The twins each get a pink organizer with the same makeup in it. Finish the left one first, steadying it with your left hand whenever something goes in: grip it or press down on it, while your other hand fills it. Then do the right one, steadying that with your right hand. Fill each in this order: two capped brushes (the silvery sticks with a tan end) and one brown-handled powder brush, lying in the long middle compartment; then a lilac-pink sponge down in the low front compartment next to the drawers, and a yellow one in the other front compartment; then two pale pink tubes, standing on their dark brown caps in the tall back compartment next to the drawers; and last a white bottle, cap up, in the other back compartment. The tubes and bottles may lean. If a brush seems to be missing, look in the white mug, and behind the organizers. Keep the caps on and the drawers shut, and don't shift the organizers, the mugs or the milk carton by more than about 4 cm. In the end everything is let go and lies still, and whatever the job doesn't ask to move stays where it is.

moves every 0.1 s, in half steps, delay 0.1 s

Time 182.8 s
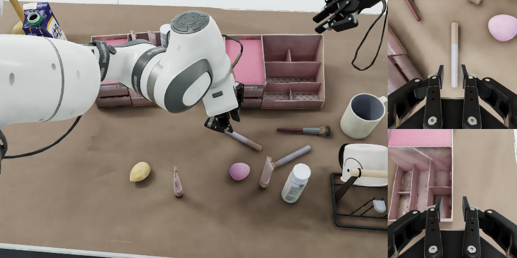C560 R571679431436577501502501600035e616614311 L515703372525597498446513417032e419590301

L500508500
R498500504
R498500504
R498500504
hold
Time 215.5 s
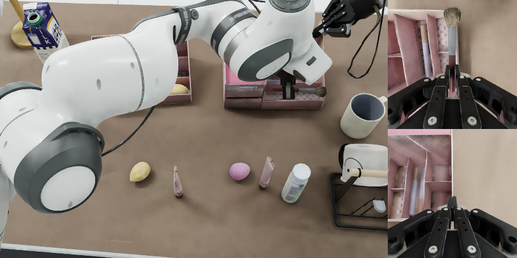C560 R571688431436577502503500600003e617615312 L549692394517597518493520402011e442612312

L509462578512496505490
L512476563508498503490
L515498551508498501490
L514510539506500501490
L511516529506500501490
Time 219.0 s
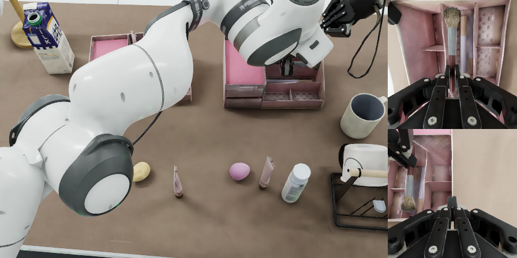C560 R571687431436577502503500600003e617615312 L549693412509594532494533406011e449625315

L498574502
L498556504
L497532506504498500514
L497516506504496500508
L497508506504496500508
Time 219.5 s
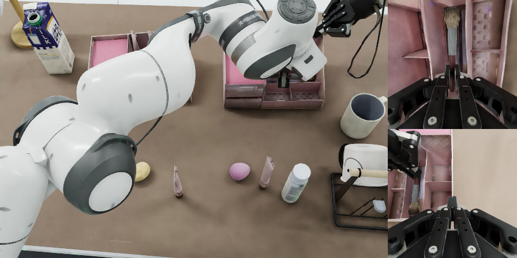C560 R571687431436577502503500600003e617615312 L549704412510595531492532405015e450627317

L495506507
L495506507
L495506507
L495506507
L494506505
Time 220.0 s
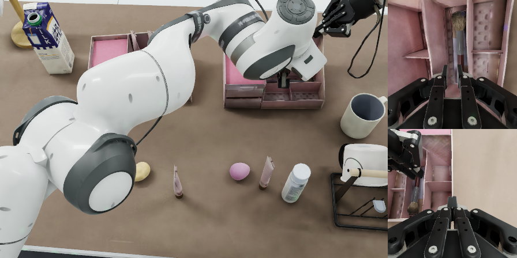C560 R571687431436577502503500600003e617615312 L549704412511594531493532406019e450627317

L496502502
hold
L499480494
L499462488
L499430488
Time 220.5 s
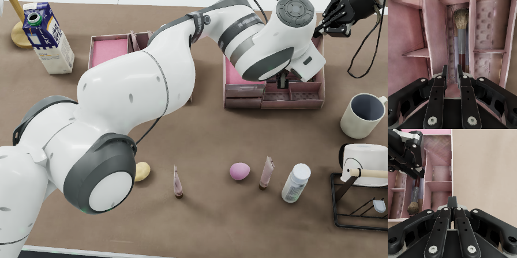C560 R571687431436577502503500600003e617615312 L549704413510594533494533406019e449626317

L497402486498498502500
L482390459488494503500
L474384436480488504500
L468412413474486502511
L463442399470488501511
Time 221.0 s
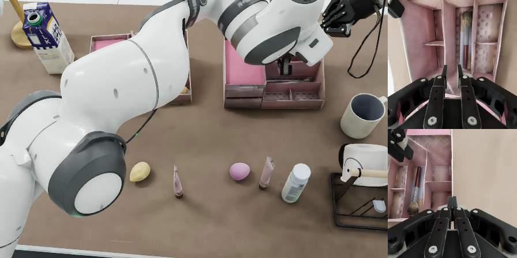C560 R571687431436577502503500600003e617615312 L546687410508594532498533405019e447619314

L463474401472490499510
L459496397472490499511
L454506392472490499511
L454506388472490499511
L455504384472490499512
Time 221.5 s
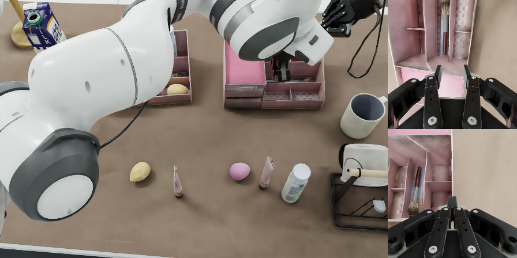C560 R571687431436577502503500600003e617615312 L540682396505597522506521402040e441608309

L455504382474490498511
L457504383476490496511
L458508385476490496512
L458510387476490496512
L460510391476490496511
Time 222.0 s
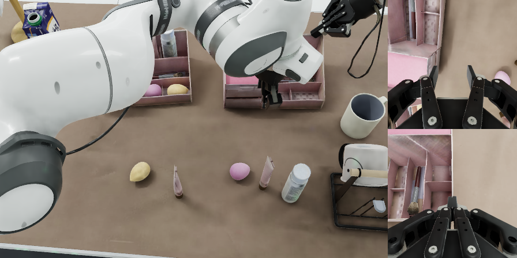C560 R571687431436577502503500600003e617615312 L532684378502599510513510401057e434597302

L462512393477490494500
L466514393477490494500
L466516395477490494500
L469520396477490494500
L471524402479490494500
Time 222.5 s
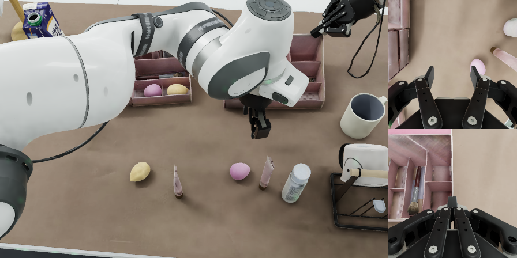C560 R571687431436577502503500600003e617615312 L524689362501600499520498402063e428591296

L476522412481490494500
L483516427483492493500
L491516443485494493500
L500514456485494493500
L505514463487494493500
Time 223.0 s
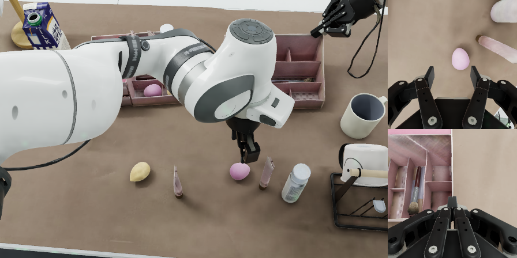C560 R571687431436577502503500600003e617615312 L518696350501600491526491404063e425587292

L511510469487496493500
L513508471489496493500
L516504472489496491500
L518504474489498491500
L518504474489498491500
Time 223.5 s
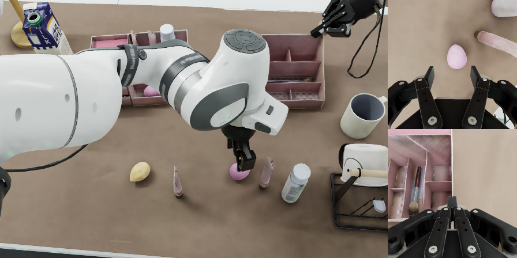C560 R571687431436577502503500600003e617615312 L516700347501599488528488405063e425587292

L518502476489498493500
L520498478489498493500
L522494482491500493500
L525492484491500491500
L525490484491500491500
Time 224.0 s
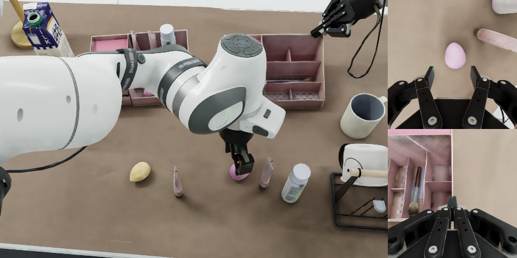C560 R571687431436577502503500600003e617615312 L515702346501599487529487405063e425587292

L525490484491500491500
L525490486493500493500
L521492490493502495500
L516494495495502494500
L510494499
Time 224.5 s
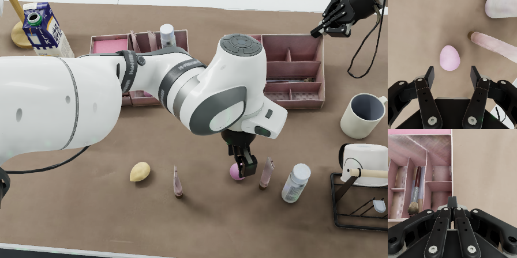C560 R571687431436577502503500600003e617615312 L517701344504599484530484406063e424587292

L506496503
L505498506
hold
hold
hold
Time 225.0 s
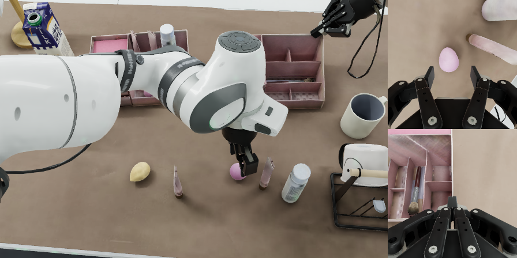C560 R571688431436577502503500600003e617615312 L518701344506598483529483406063e424587292

hold
hold
hold
hold
hold
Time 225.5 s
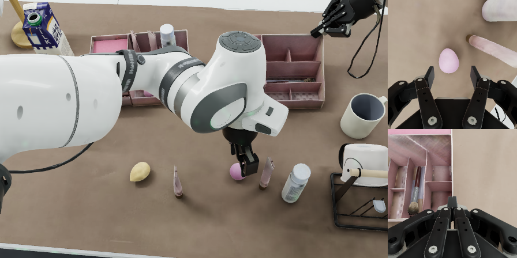C560 R571688431436577502503500600003e617615312 L518701344506598483529482406063e425587293

hold
L498498498
L496518496
L496538496500502502500
L496552496
L498562498
L498554502
L496544504
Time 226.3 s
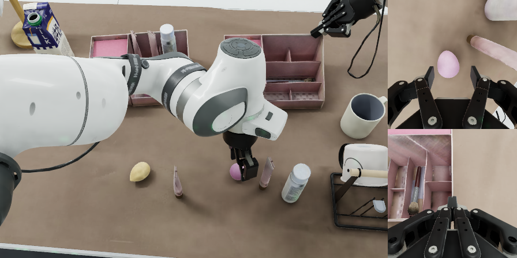C560 R571688431436577502503500600003e617615312 L518707343505598480529480407063e426589295

L495528507508502501500
L493514507508502501500
L491508507508502501500
L491506509510502501500
L491506509510502501460
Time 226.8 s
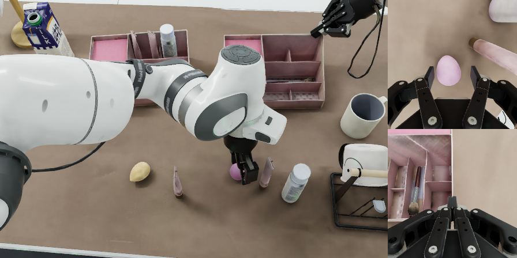C560 R571688431436577502503500600003e617615312 L519711343505598479529479407063e427591297

L491506507510502501460
L488504505508502503460
L488502503506500503460
L490498503504498502470
L492496503502496502470
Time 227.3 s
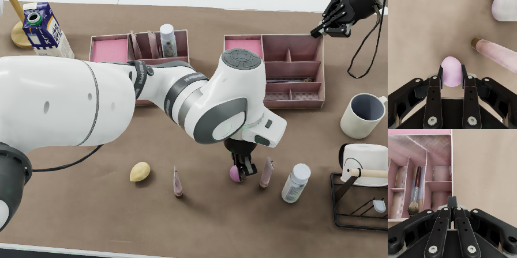C560 R571688431436577502503500600003e617615312 L519712344505598482527481406030e427591297

L492494501502496502470
L496496500
hold
hold
hold
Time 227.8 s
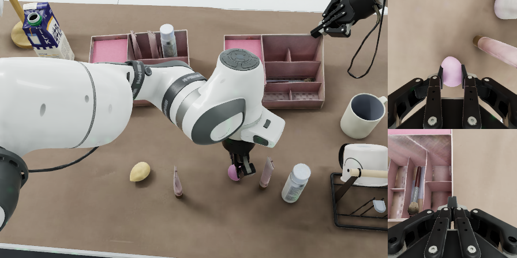C560 R571688431436577502503500600003e617615312 L518711344505599484529483406030e427590296

L500484500
L500466502500502500490
L503432506504506498490
L505402508508508497490
L510376517512512495490
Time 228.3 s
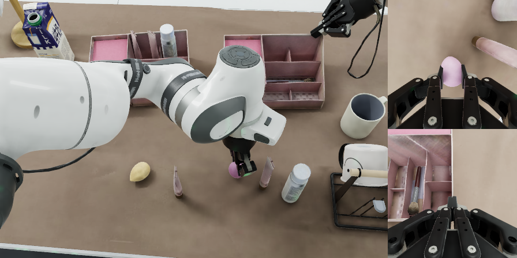C560 R571688431436577502503500600003e617615312 L518705345506599487529485405030e425588293

L516360525512516495490
L526364544514518495490
L535374559512520495490
L547398580511520493490
L557418597509520493490
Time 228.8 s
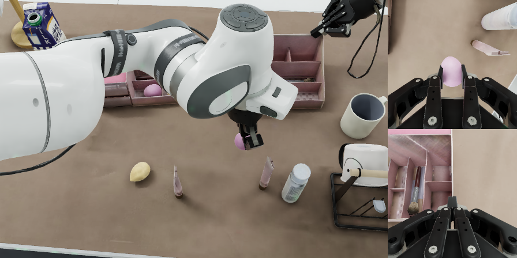C560 R571688431436577502503500600003e617615312 L522682352509600498523496403030e422584287

L559444601508518495490
L559468603504518496490
L561484599502516496490
L561494597502516496490
L561496597502516498490
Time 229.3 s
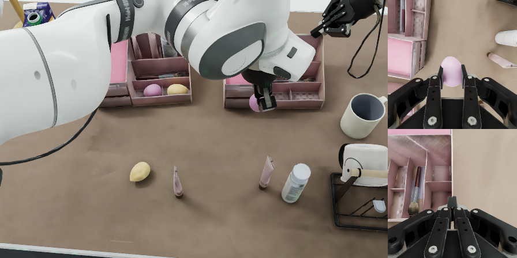C560 R571688431436577502503500600003e617615312 L530670368513599507516505401030e425588293

L561496595504516498490
L561502595504516498490
L561508595504516496490
L559514595504516496490
L554536590506516495490
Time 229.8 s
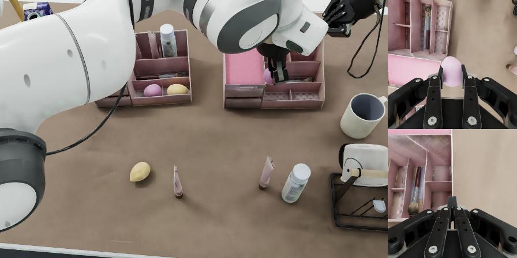C560 R571687431436577502503500600003e617615312 L538668384516598512510511401030e432597303

L550556586506516497490
L547566576506514497490
L539580559504512496490
L530588542504510496490
L519588528502510496490
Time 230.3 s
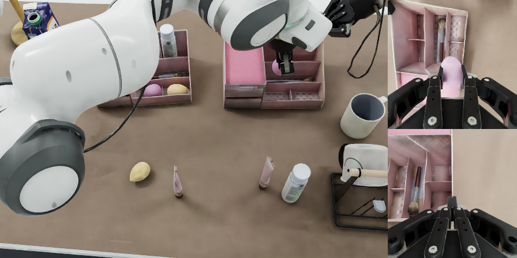C560 R571687431436577502503500600003e617615312 L545677396518597516505516401030e439607310

L510572521502508498490
L503562514500508498490
L499554510500506500490
L497548508500506500490
L497544508
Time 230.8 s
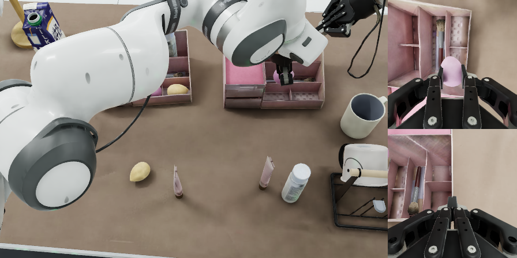C560 R571687431436577502503500600003e617615312 L547688398520597517504517401030e440611313

L497540510
L499538510
L499536510
L499536510
L499538510
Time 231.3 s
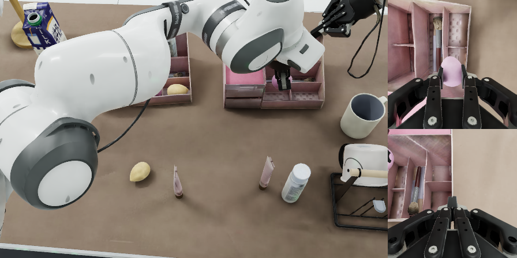C560 R571687431436577502503500600003e617615312 L547692398520597517503517402030e440611313

L499532510
L499526510
L499520512
L499518512
L501514510
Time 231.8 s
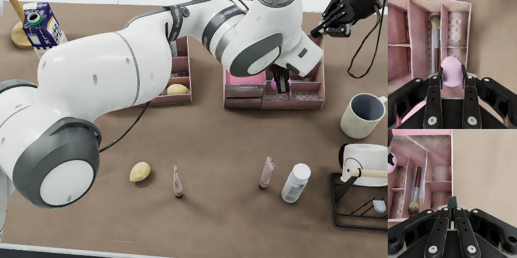C560 R571687431436577502503500600003e617615312 L547695398520597517503517402030e441612314

L501510510
L503504508
L503498506
L504496502
L506496499
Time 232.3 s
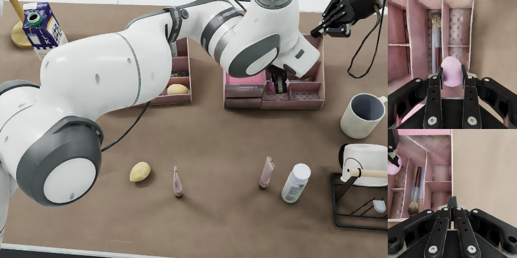C560 R571687431436577502503500600003e617615312 L546697399520597517501517401030e441613315

L506498495
L504500496
L502500496
hold
hold
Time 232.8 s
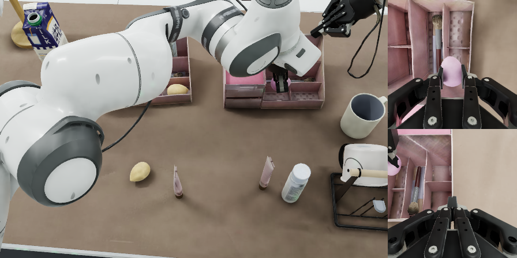C560 R571687431436577502503500600003e617615312 L547697399520596517501517402030e441613315

hold
hold
hold
hold
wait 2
L500518498
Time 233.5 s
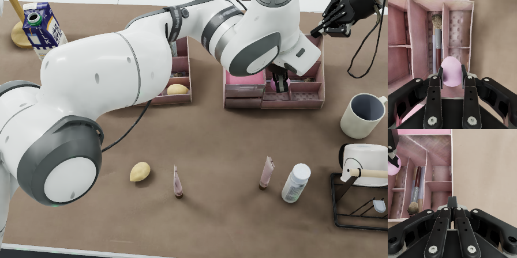C560 R571688431436577502503500600003e617615312 L547697399520597517501517401030e441614315

L500536498
L500542498
L500540500
L502526502502500498518
L502512504504500498518
L502504504504500498518
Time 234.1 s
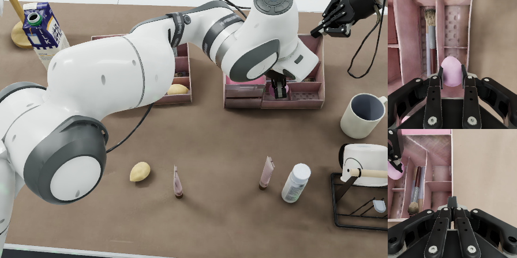C560 R571688431436577502503500600003e617615312 L546703398519597514501514401033e441616316

L500500504504500498511
L500500504
L500500504
hold
hold
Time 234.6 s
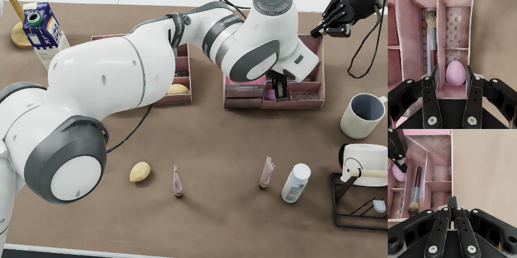C560 R571688431436577502503500600003e617615312 L547703399520597515501515401048e441616316

L496504500
L494502499
L494498501
L494478501
L496460500
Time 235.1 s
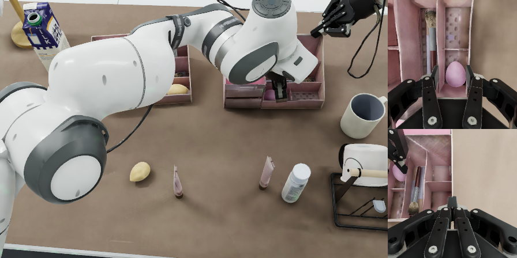C560 R571688431436577502503500600003e617615312 L547704399521597515501516401048e441615316

L496422498500498502507
L494392497500496502507
L470374481494488505510
L453368464490478505500
L435402448486474505507
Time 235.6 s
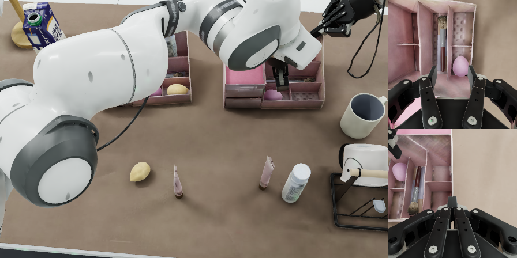C560 R571688431436577502503500600003e617615312 L545689400520596519503518402056e439610313

L424438435484472503500
L413470425484474501500
L434492436486480501500
L432500436486480501500
L434502434488478499500
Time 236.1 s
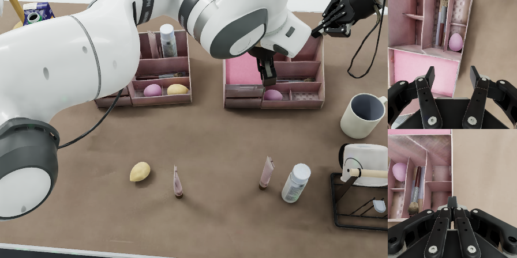C560 R571688431436577502503500600003e617615312 L532678393514598517515515402061e432598306

L427504428488476497500
L444502441490480497500
L440502439490480497500
L438504437490478497500
L430508432490474497500
